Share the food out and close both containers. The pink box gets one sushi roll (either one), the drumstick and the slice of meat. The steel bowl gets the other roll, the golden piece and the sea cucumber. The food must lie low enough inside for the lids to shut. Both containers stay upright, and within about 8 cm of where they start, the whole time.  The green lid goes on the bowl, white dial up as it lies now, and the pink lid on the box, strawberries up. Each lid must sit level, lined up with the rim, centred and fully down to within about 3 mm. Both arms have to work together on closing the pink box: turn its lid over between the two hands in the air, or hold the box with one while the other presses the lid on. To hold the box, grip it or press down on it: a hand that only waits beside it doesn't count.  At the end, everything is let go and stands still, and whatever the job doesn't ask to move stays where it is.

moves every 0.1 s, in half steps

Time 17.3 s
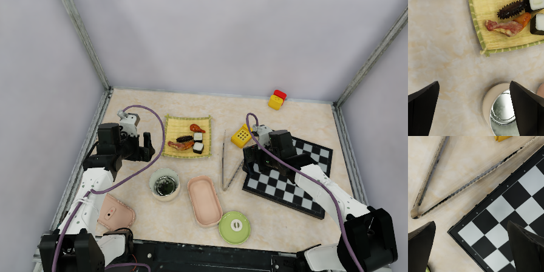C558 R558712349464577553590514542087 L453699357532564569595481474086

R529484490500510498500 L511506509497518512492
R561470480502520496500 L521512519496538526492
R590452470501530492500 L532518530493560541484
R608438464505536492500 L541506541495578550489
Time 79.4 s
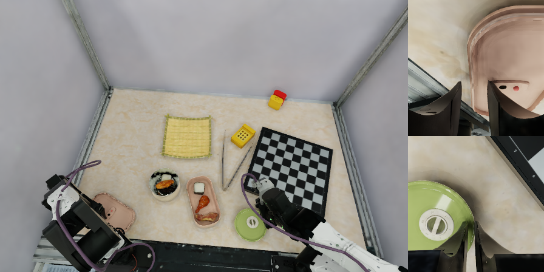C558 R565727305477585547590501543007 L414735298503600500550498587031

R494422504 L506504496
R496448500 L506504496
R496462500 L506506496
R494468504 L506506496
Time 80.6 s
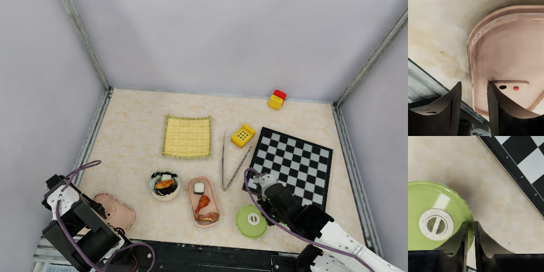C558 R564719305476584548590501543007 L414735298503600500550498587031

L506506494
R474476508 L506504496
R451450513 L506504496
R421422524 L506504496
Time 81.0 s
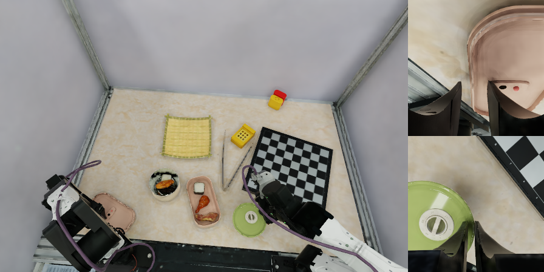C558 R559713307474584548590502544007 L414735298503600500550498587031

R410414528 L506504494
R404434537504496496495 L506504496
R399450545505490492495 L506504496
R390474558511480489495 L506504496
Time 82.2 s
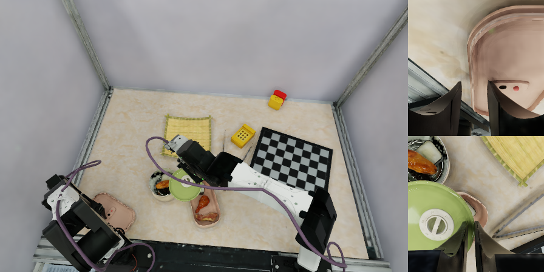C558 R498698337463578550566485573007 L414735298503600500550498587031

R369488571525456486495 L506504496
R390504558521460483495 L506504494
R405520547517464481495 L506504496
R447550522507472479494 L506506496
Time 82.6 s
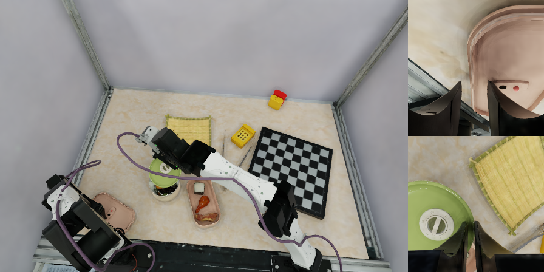C558 R481696348457573553555475580007 L414735298503600500550498587031

R476572504501480482495 L506506496
R499576492497486484495 L506504496
R501566492497490490495 L506504496
R494538496500492496495 L506504496
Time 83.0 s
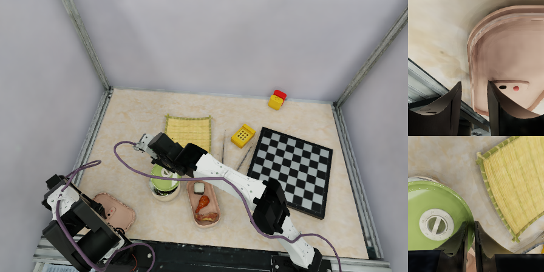C558 R479705348461578549548472583007 L414735298503600500550498587031

R488518501502494502495 L506504496
R486506503504494504495 L506504496
R488506501504494504495 L506504496
R490508501502494502495 L506504496
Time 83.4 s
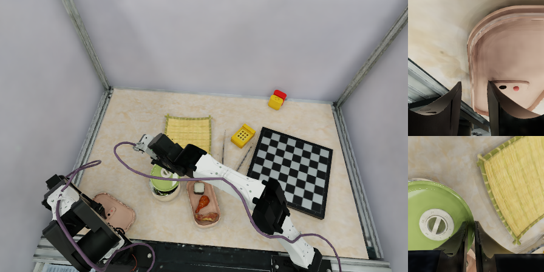C558 R479707349460578549547472583007 L414735298503600500550498587031

R492508499502494500495 L506504496
R494502498 L506504496
R494502498 L506504496
R496504496 L506504496
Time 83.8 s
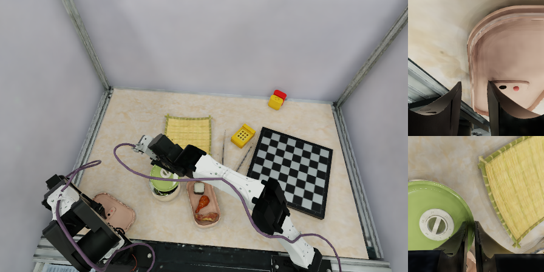C558 R478707349459577549546471584007 L414735298503600500550498587031

R498502496 L506504496
L506504496
L506504496
L506504496
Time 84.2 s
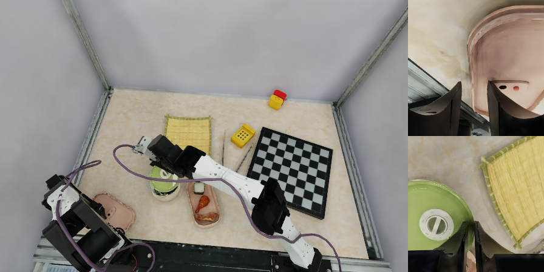C558 R478708348459577549545471584007 L414735298503600500550498587031

L506504496
L506504496
R497500492 L506504496
R493504482496502502495 L506504494
R488508475 L506504494
R486510471494502502495 L506504496
R490514479486502507495 L506504496
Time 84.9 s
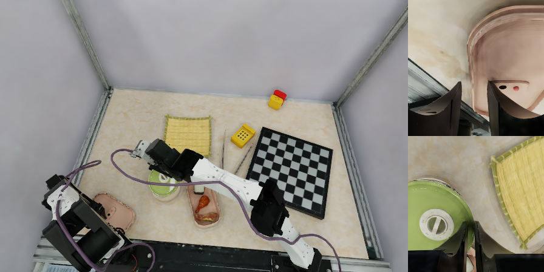C558 R476709345459578547544472585007 L414735298503600500550498587031

R493516486483504509495 L506506496
R500524494477504510495 L506504496
R500530494473504510495 L506506496
R502536496471504510495 L506504496
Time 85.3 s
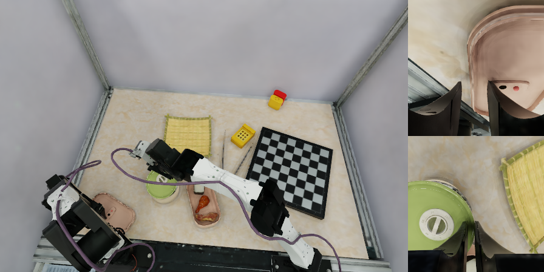C558 R474710343455579542544478587007 L414735298503600500550498587031

R504542496468504508495 L506504496
R502546494468504506495 L506504496
R501548490468502506495 L506504496
R499544488468502506495 L506504496
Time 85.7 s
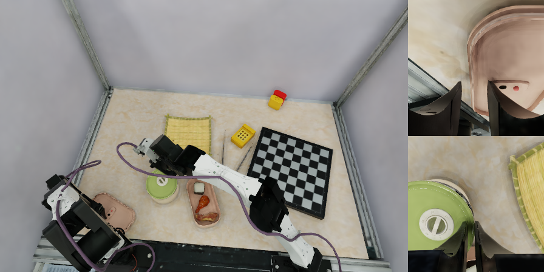C558 R475714343452581533546491589007 L414735298503600500550498587031

R499538486468502506495 L506504496
R499528488474502504495 L506504496
R501524490480502501495 L506504494
R501514492486502501495 L506504496
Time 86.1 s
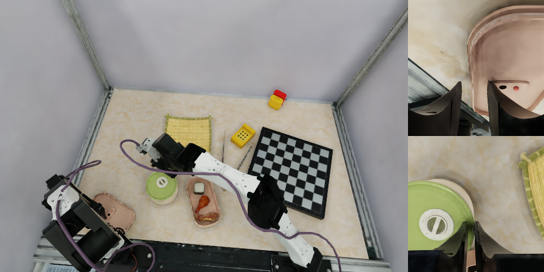C558 R474717343450582527546499589007 L414735298503600500550498587031

R504512494488502501495 L506504496
R504512494490502499495 L506504496
R504512494490502499495 L506504496
R504510496492502499495 L506506496
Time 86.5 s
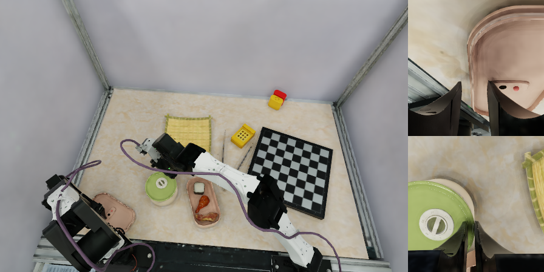C558 R474718342449582525546502589007 L414735298503600500550498587031

R504508498494502498495 L506504496
R504504500 L506504496
L506504496
L506506496
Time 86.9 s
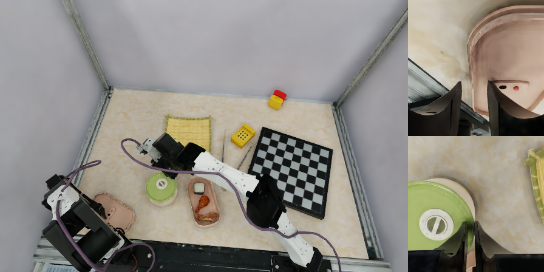C558 R474719341449583523547504588007 L414735298503600500550498587031

L506504496
L506504496
L506504496
R502506502 L506504496496500498470
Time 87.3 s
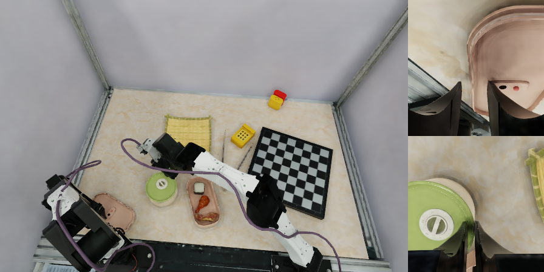C558 R474719341450583523547504588007 L415735299503600501550498587025

R502510502 L506504494496500498470
R502510502 L506466494496500500481
R502510502 L501420492
R502510502502500500519 L502374496
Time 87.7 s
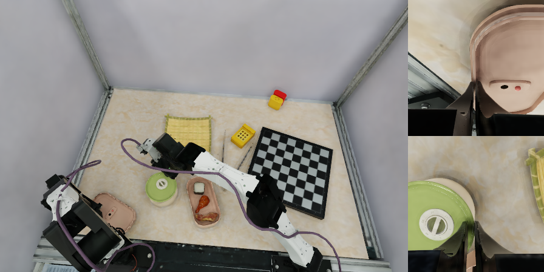C558 R474719341450583523547504588008 L415732298505600499550498587002

R502510502502500500519 L492336505
R514476495502500500517 L492342523503510514499
R527442484 L500362528503522518499
R543408479496502496500 L501390546506538530499
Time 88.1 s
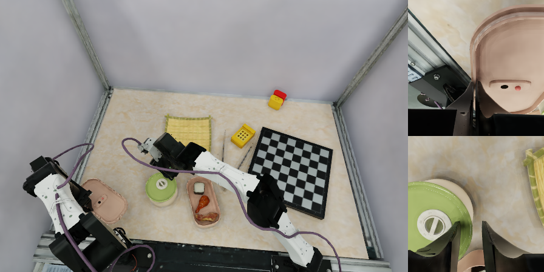C558 R475719341450584523547504588025 L412711304497600505556498583002

R554376476494504498500 L490404565513548541499
R557364488475522512500 L482410581520552551499
R558366500456542525500 L474410592524554556499
R567384505436560533505 L476402610534554560499
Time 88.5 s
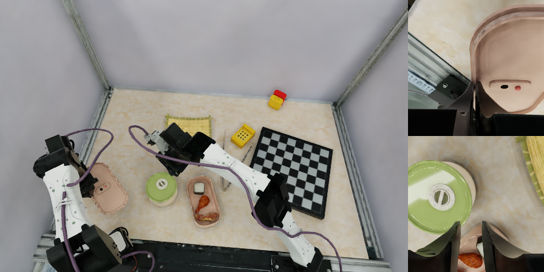C558 R483707341450585517556517581026 L413701316482597514577505563002

R570408503422568533505 L479394624544552563499
R566414493414570532516 L495382637552552563499
R553408484410568534513 L508374644558550562499
R549398481408566534513 L524366645562548560499
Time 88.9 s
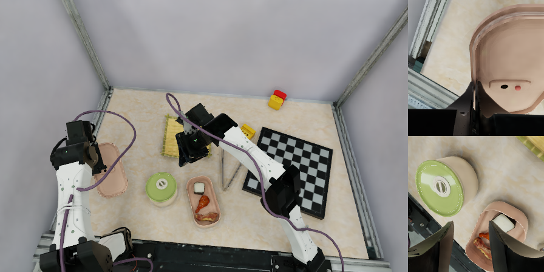C558 R494702345444583503575550543042 L417691333469587538591516538002

R547388485408566536500 L536360642566546558499
R549378489410566536500 L555352632574542551499
R550370493410566536500 L571344625581538542499
R554370494406562537500 L590340610587536536499
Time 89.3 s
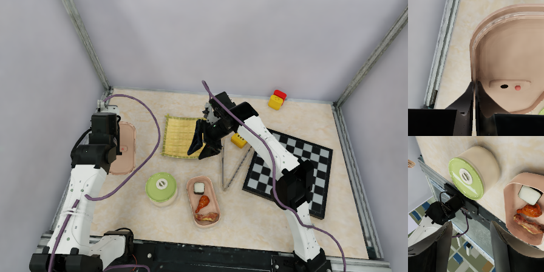C558 R503692348432573493573568490045 L429679350468567567595528517002

R556376496402560535500 L601344595588534532499
R560384502400556535500 L615358570590532522499
R564388504398554535500 L624364552591528512499
R564388504400550535500 L628368523592526500499
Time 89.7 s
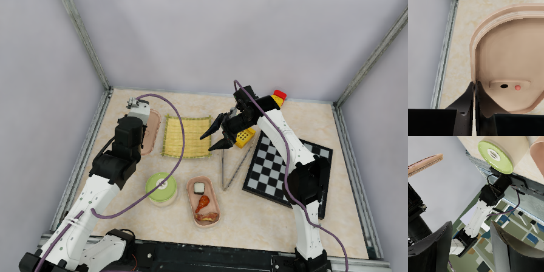C558 R513682353419557487552560439045 L450669360482540590593536502002

R563386506406544537500 L630366501596524491499
R544394497418536534500 L624378471593522476499
R529406488430530531500 L615388450588518464499
R498420466450512524500 L594402435579514452499
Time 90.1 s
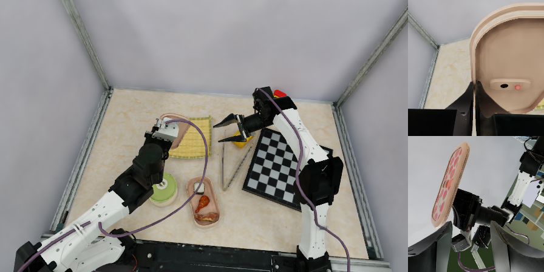C558 R521674355410542486530534411045 L474664355504509600594534493002

R475422456471496520500 L575412429572512447499
R459430453489486517500 L548420435561508448499
R452442447495482512500 L528422444551504450499
R465456456495486510500 L504422466537498457499
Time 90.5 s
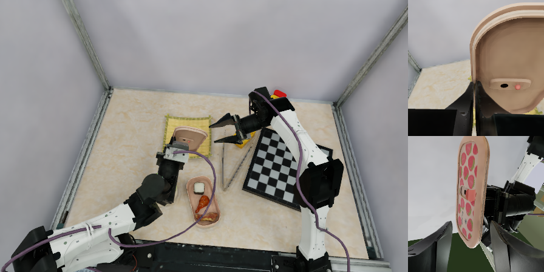C558 R516669351409537481531530410045 L486661346513486598597523491002

R482468469492490507500 L491432481526496464499
R495474482492496507500 L483446489518494473499
R497474486494496506500 L485458491513496479499
R497476488496498506500 L489466491509498483499
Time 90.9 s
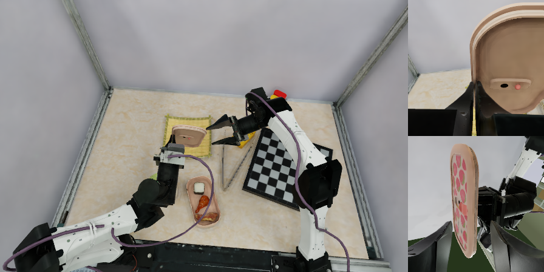C558 R514668349409536479533529410045 L485657345509479597598516494002

R499478490496498506500 L493472492507498487499
R499480490496498504500 L495476492507500489499
R499482492 L496480494505500492499
R499484492 L496484496504500494499
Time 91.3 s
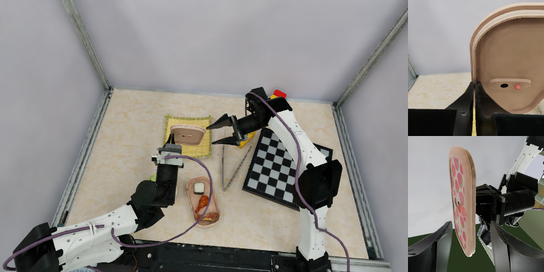C558 R514666349409534478532528410045 L484655344508476597599512495002

R500488496 L498490498
R500496496 L500494500
hold
hold
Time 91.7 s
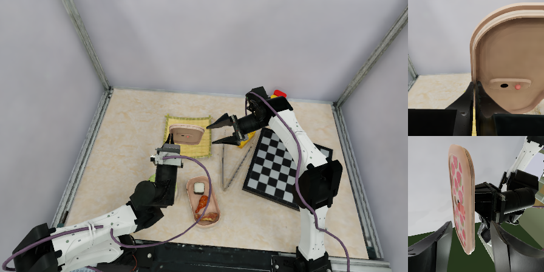C558 R514665348408533477533528410045 L484654344507475597599511495002

hold
hold
hold
hold
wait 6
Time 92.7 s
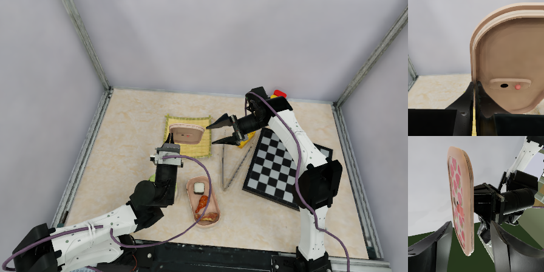C558 R514665348408533477533528410045 L484653344507475597599510495002

hold
hold
hold
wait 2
R482500497502496498500
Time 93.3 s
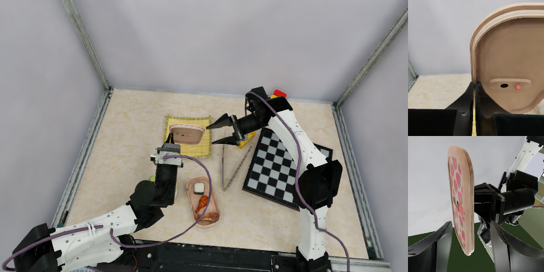C558 R514665348408533477533528410045 L484654344507475597599511495002

R464498497504490496500
R456502495504488494500
R454522501499490492500
R466554506491494489500
